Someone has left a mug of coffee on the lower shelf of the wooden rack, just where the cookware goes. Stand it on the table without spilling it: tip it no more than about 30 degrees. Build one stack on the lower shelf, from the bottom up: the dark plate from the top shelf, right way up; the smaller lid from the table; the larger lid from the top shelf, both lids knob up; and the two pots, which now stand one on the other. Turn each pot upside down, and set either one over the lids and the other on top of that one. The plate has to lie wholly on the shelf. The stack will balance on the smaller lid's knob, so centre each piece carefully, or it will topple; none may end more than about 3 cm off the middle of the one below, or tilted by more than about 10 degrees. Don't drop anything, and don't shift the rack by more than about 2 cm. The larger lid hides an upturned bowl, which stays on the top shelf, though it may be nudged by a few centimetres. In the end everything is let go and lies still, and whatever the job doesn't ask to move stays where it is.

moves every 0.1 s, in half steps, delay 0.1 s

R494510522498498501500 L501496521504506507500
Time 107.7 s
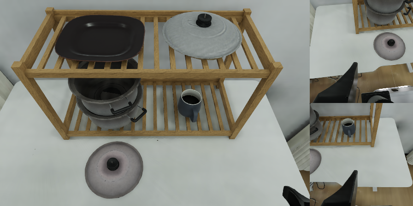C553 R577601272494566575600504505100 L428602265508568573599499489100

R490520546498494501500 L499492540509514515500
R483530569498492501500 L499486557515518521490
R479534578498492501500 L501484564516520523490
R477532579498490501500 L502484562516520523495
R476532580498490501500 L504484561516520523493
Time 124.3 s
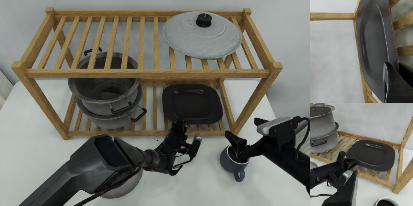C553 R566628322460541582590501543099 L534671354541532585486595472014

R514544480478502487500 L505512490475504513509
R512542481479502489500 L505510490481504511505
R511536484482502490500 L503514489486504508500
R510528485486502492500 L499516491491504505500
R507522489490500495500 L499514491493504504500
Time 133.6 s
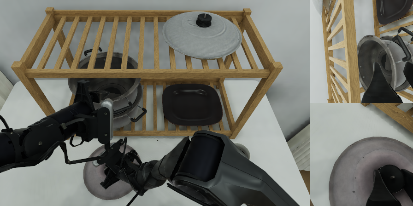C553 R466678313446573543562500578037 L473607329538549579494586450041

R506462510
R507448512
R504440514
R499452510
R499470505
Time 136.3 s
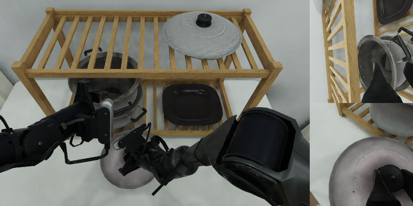C553 R485660318453573549571499570037 L473607329538549579494586450041

R557490536499512498490
R554492540499514498490
R556492546501514497490
R564492553501514497490
R551498539498510497490
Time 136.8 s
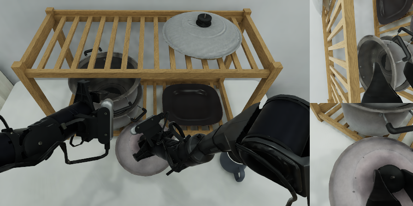C553 R498657328459573555579499561037 L473607329538549579494586450041

R549500543498510497490
R550502549498512497490
R558500558498514497490
R542498547499510498490
R538496552500508500490
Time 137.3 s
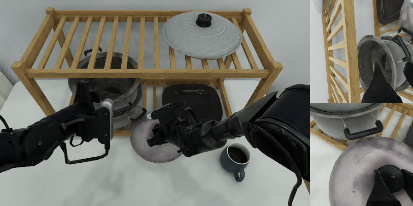C553 R509656338466574558586498552037 L473607329538549579494586450041

R539496558500510500490
R547498567500512500490
R536502553499510498490
R538508552496510498490
R545512555496510498490
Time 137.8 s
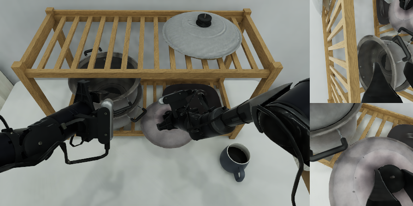C553 R518654350471572562590498544037 L473607329538549579494586450041

R553512566497514499490
R542512551497510499490
R540512551497510499490
R545512555497510499490
R552512564497512499490
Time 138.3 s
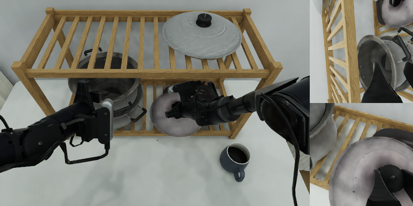C553 R527654361476572565593499536037 L473607329538549579494586450041

R541512550497510499490
R541510550497508499490
R542512551497508499490
R546512554497510499490
R543510549497508499490
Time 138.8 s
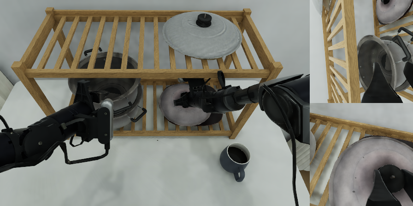C553 R536655372481572567596500528037 L473607329538549579494586450041

R526510528
R519522519496504500490
R513530513
R513534513
R513530513497502499490
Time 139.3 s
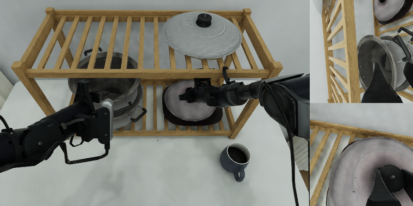C553 R541656378483572567597500524037 L473607329538549579494586450041

R511524514
R507522512
R503522510
R502522508
R502518508
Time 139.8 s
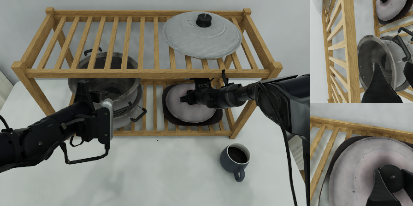C553 R543661379484573566597500523037 L473607329538549579494586450041

R502512508
R502508508
R502504508503500501526
R502504508503500501526
R502506508500500500521
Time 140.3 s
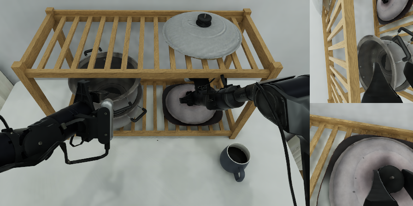C553 R542662379484572567597500523049 L473607329538549579494586450041

R504510502
R503512498
R503516493
R500512493
R500508496
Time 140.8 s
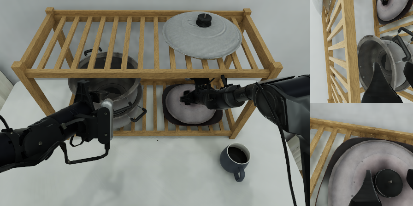C553 R543663380484572567597500523061 L473607329538549579494586450041

hold
hold
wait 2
R504480484 L507508503503496501500
R507460468 L512518504505494501500
R510446447 L516520507505492501500
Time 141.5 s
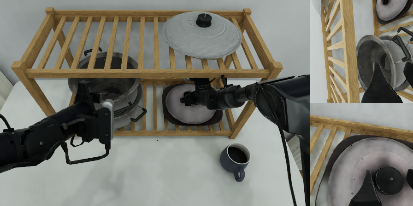C553 R543662379484573566597500523061 L474608329537549579494586450041

R509438437503500501500 L513520506505490501500
R508444439 L509518504505492501500
R505452434507500503500 L509516504507492503500
R500458426509500507500 L508516502507494503500
R497462418509500507500 L508516502505492501500
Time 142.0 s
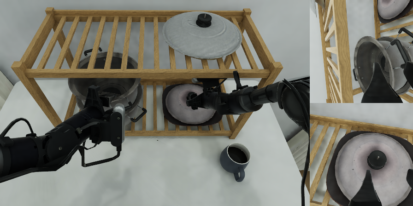C553 R547652366485573567598500522061 L477612331533547582495588452041

R494472443508500505500 L504512502504494502500
R495466445508498505500 L504512502504494502500
R498460438509498507500 L505512501505494501500
R500454426510498508500 L509512504505494501500
R498466445509498507500 L507508503504494500500
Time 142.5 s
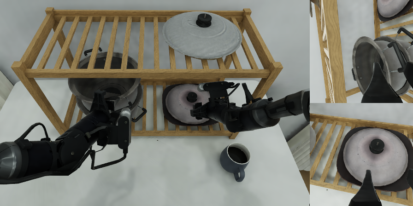C553 R547646353482570569597503522061 L479616331529546584494588453041

R497458448508496505500
R498448445508496505500 L501496502
R499438436507494508500 L500492500
R497456453506496506500 L500492500
R498450462502496503500 L498494501
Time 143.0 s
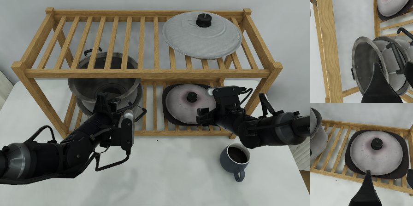C553 R548636342478565573597505524061 L480617331528546585494589454041

R499438463499494503500 L498496501
R500426461499494503500
R501452467
R500452472
R500440477498496501500
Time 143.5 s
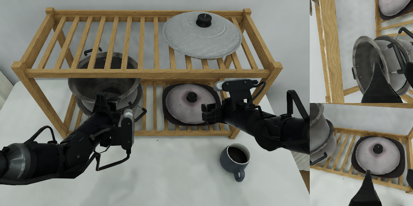C553 R548623337475563573596507527061 L479616331527545585495589455041

R501422478
R497438488
R496436493500496500500
R499430498
R498414501
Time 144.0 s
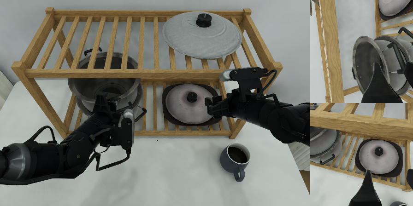C553 R547610334472564571595508530061 L479616331527545585495589455041

R500436500
R498438508501500497500
R493434516
R491420524
R493442516
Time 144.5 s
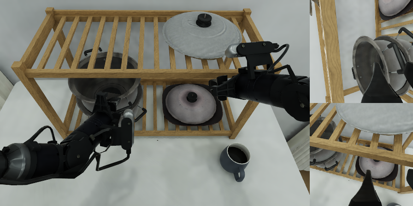C553 R547595337473564572595507530061 L479616331527545585495589455041

R492452526501498497500
R490454538
R487444552501500497500
R490462538
R491466543501500497500
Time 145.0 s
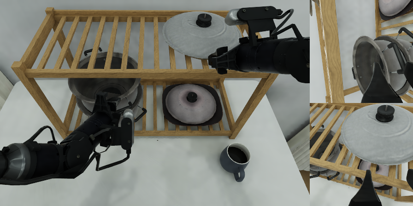C553 R545582345474563573595505530061 L479616331527545585496589455041

R491466552
R490456564500500496500
R493468546
R493472544
R493474544500500496500
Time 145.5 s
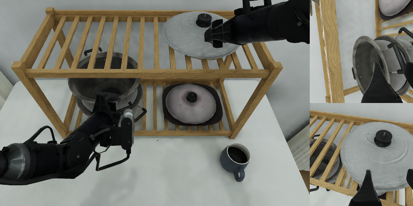C553 R543574356475563573595503530061 L479616331527545585496589455041

R493472546
R493476539
R495482531501498497500
R497486525
R496488521
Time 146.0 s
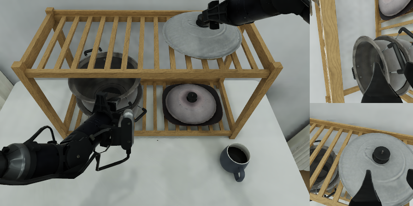C553 R541569364476564573595502530061 L479616331527545585496589455041

R496490516
R495492515500500500500
R495492515
R495492515
R495492515
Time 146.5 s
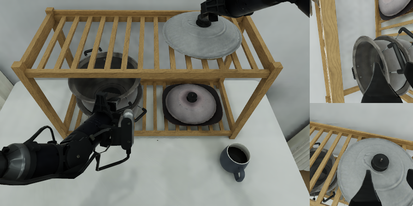C553 R541567368477564574595500530061 L479616331527545585496589455041

R498494508
R499498505
hold
hold
hold
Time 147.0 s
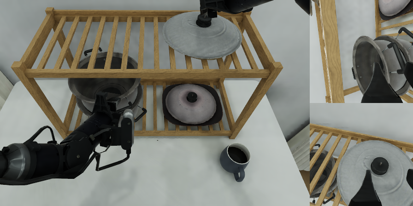C553 R540566369477564574595500530061 L479616331527545585496589455041

hold
R495520515
R490538529
R486554546
R483564554
R488548538
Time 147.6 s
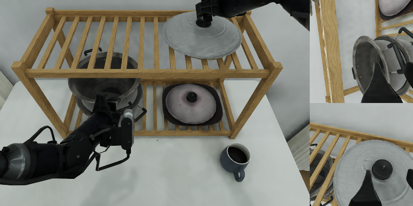C553 R539572374477564573595500530061 L479616331527545585496589455041

R490534529
R489526528
R492516521
R494508513
R497496507504500500460
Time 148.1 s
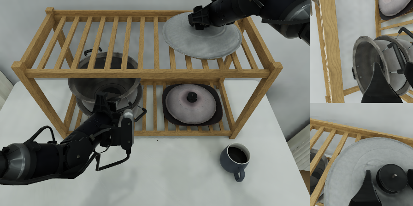C553 R538581380477565572595500530061 L479616331527545585496589455041

R498490504505500501460
R497490502504500502460
R497492502504500502465
R497492502504500502465
R497492502503500501464
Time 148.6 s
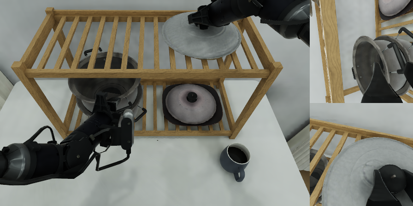C553 R538581380477565573595500530036 L479616331527545585496589455041

R498494501
R497496499
R500474496
R501452495
R502438492
R503436489
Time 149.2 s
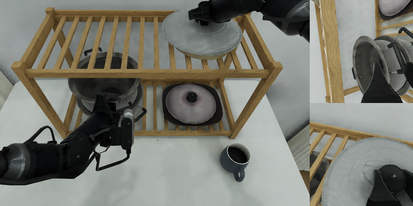C553 R538577381477564573595500530036 L479616331527545585496589455041

R504460491
R503482493
R501496495
hold
hold
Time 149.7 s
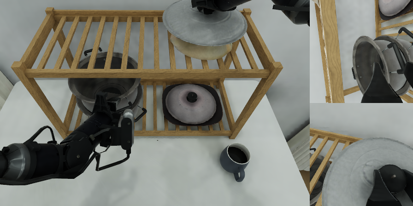C553 R538570380477564574596500530036 L479616331527545585496589455041

hold
hold
hold
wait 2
R503494475501498502490
R506488448
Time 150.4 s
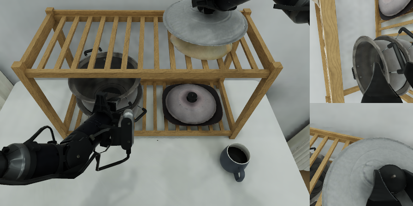C553 R538570379477564573596500530036 L479616331527545585496589455041

R509484425
R507478414505498504490
R505476411506496506490
R503484440505498504490
R505490441505498504490
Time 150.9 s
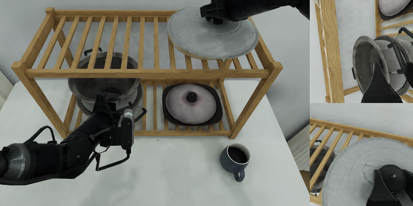C553 R540568364476564573595501531036 L479616331527545585496589455041

R505494430503498505490
R508496416503496505490
R504492437
R502496438
R505504430501498506490
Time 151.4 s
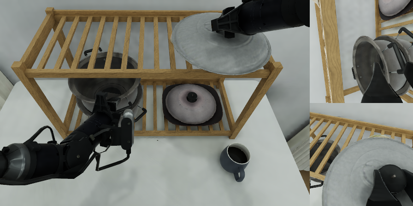C553 R543566350474563573595502532036 L479616331527545585496589455041

R506508417501496506490
R505506439
R503510440500498504490
R504518432500498504490
R508524420499496505490
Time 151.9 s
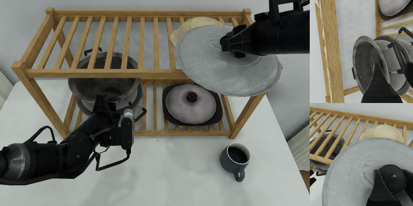C553 R544568336471562573594504534036 L479616331527545585496589455041

R507518442
R508526447
R506536440500498504490
R509546429499498505490
R507534449
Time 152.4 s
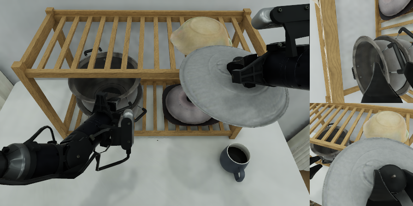C553 R546573322468562571593507536036 L479616331527545585496589455041

R506544459499498503490
R504558465500498504490
R507574461
R502554473
R499556491
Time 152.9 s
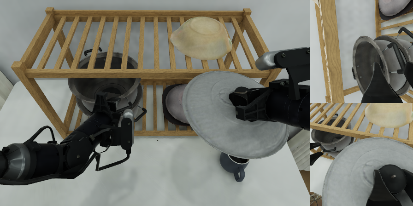C553 R548584313466563570593509536036 L479616331527545585496589455041

R499564505
R497580511
R498562508
R498562520501502502490
R500568531
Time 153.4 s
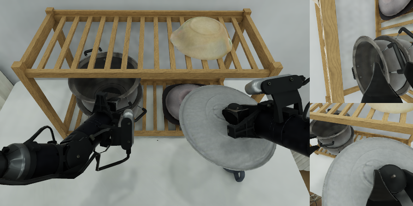C553 R547596312465561571592510537036 L479616331527545585496589455041

R499580538502504499490
R500562528
R500560531502504499490
R498564539503506501490
R497576546503506501490
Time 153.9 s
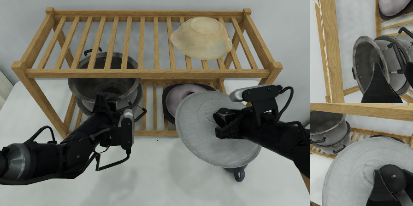C553 R546609319466562571593510536036 L479616331527545585496589455041

R501556532
R502554534503506498490
R501560541503506498490
R501572548503506498490
R504552535
